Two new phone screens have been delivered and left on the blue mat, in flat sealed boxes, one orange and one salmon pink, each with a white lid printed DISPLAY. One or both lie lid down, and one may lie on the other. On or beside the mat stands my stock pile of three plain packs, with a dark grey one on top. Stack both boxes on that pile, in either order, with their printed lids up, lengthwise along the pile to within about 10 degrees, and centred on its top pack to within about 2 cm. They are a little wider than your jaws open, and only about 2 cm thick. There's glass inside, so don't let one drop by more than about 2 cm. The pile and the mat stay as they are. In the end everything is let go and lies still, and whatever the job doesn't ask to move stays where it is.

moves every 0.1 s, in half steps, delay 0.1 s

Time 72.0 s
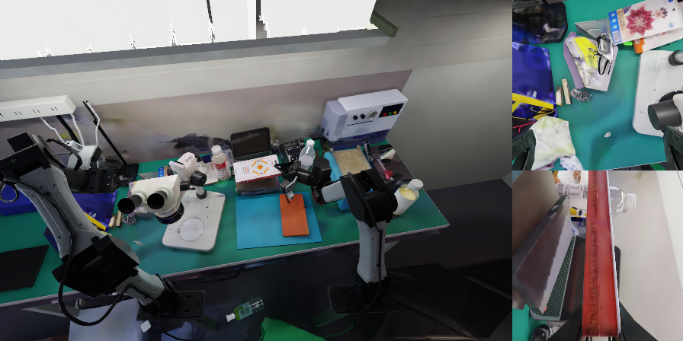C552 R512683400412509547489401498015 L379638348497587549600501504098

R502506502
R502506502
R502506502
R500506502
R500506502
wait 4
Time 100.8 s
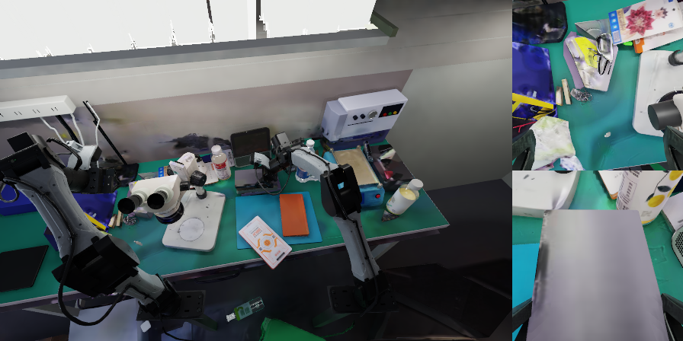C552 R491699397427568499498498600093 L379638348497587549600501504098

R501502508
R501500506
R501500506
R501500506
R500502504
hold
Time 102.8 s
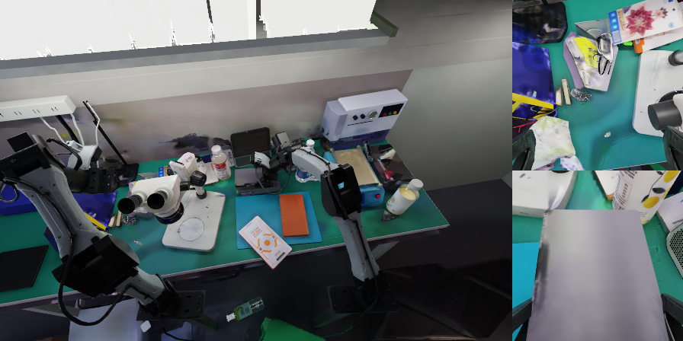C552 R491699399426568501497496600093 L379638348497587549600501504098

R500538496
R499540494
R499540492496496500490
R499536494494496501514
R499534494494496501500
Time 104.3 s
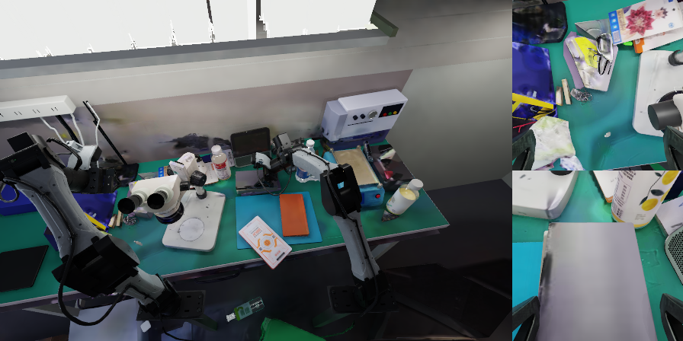C552 R491700400423564501496494600097 L379638348497587549600501504098

R505524492495500492500
R505522492495500492500
R505522492495500492500
R505522494495500492500
R505522492495500492500
R505512492495500492500
R505502492497500492500
R505492492497500492500
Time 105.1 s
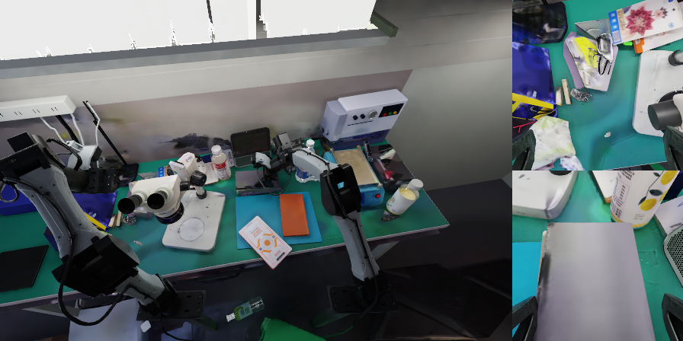C552 R491700400423564500496494600097 L379638348497587549600501504098

R505484492497500492500
R505464486498500494500
R502446480
R505430465496502494500
R508414451495502490500
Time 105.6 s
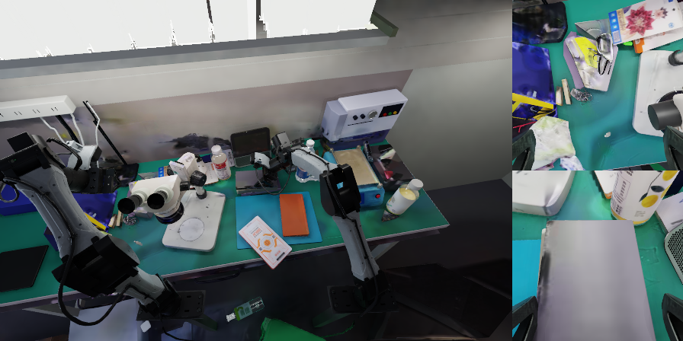C552 R491700399427568500496495600097 L379638348497587549600501504098

R512408427492506477495
R511392413494508470495
R510388401493510464493
R512388403495512462495
R519394410497516462493
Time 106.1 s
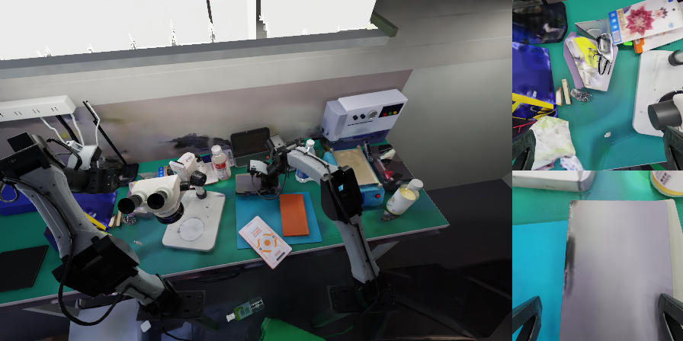C552 R494698383449586494497505600089 L379638348497587549600501504098

R525400416499518462495
R527402419511520465493
R525400420523520468495
R517404444525516482500
R514404449531516485495
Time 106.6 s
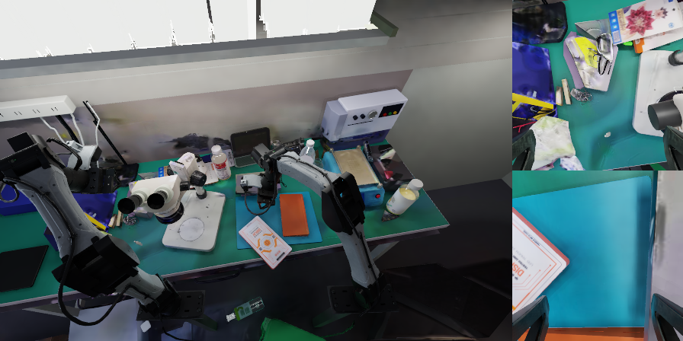C552 R499695364480598496502505600081 L379638348497587549600501504098

R514414451533518485495
R515424461529518490500
R506418453531516489495
R508418447535518487495
R508424457530516494500
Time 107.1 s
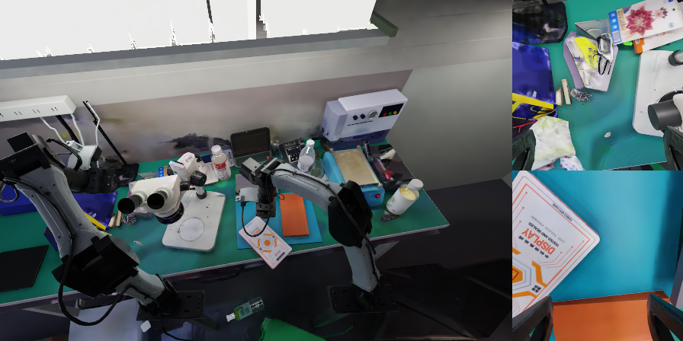C552 R502692354501600509504490599072 L379638348497587549600501504098

R510426447538514499495
R513430445547512506495
R511430463541512513500
R497428460548508518495
R491432461554508520495
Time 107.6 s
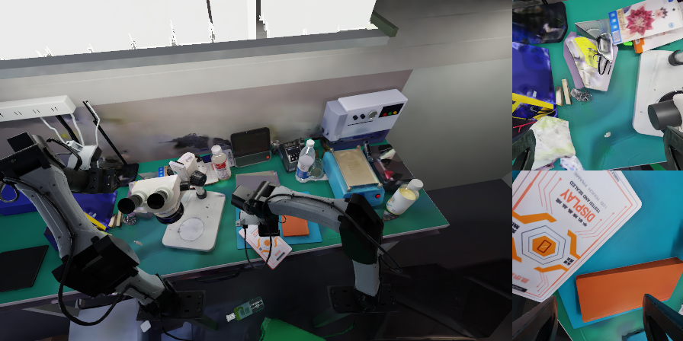C552 R506691340514595527498473596065 L379638348497587549600501504098

R496442472544510518500
R491440461546508520495
R493442458552510522495
R499444470542510523500
R495444458543504531495
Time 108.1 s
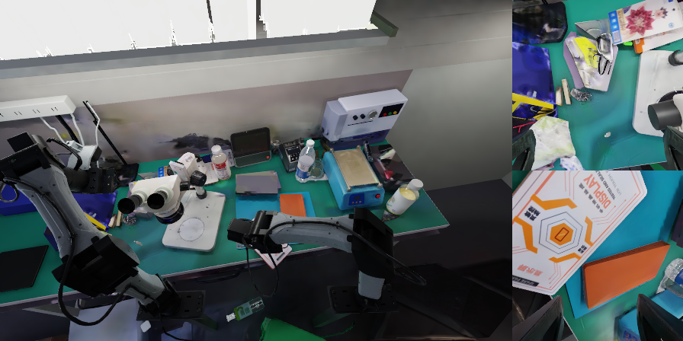C552 R508691328520584551490450586058 L379638348497587549600501504098

R496446458545502536495
R504450448552496542494
R495452438552490548500
R491454441551490552494
R489454445549492556495
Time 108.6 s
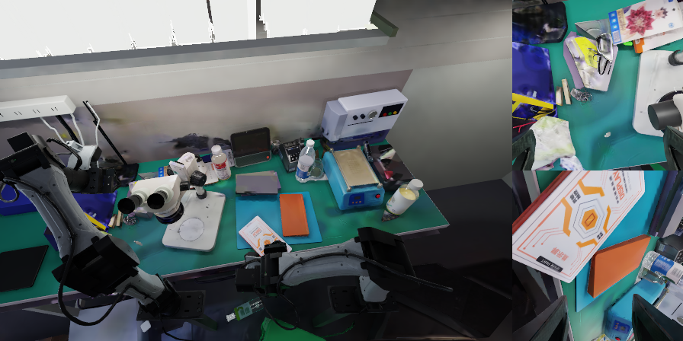C552 R513692315508566574482428567049 L379638348497587549600501504098

R488462451549490556494
R490472455547490556500
R492502471546494542500
R490528481545498528500
R490518495530504524500
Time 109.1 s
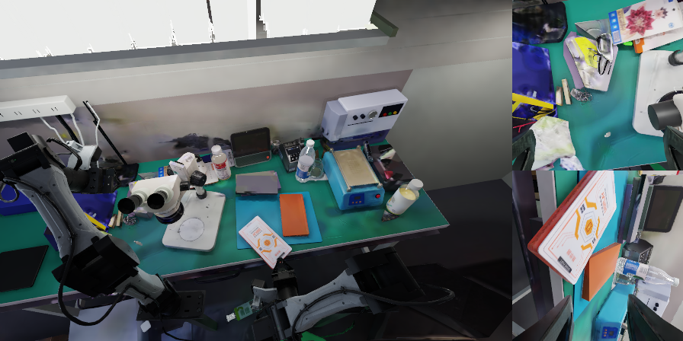C552 R513696305491540591482409538043 L379638348497587549600501504098

R492516501526504524500
R486508503520504526500
R484518499522502520500
R484506497514502521500
R484498495510502523500
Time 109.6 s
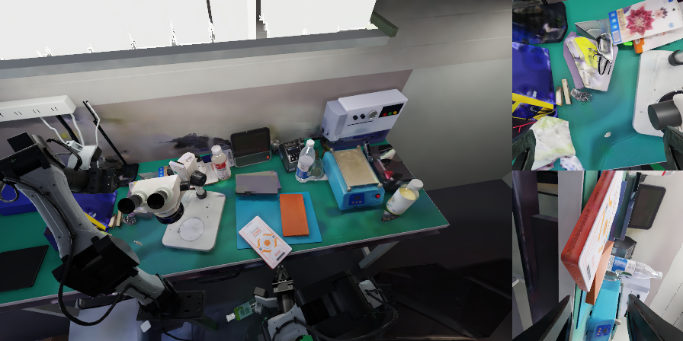C552 R514707306492522597479404520043 L379638348497587549600501504098

R484490495506502524500
R484496495506502520500
R488496497505502518500
R488494497503502516500
R488490495503502516500
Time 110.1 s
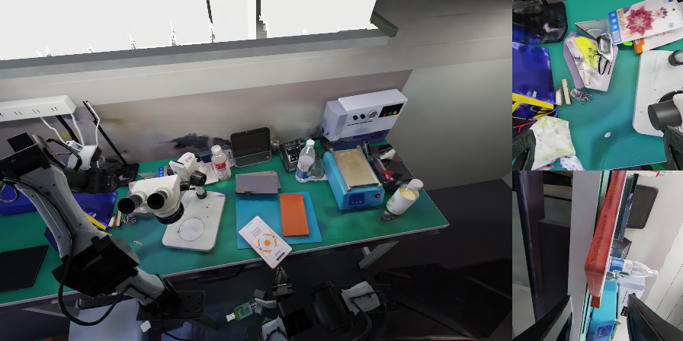C552 R514711307491515598481403514043 L379638348497587549600501504098

R488490495503502516500
R488492495503502516500
R488488495501504514500
R488482495499504514500
R488476495497504516500
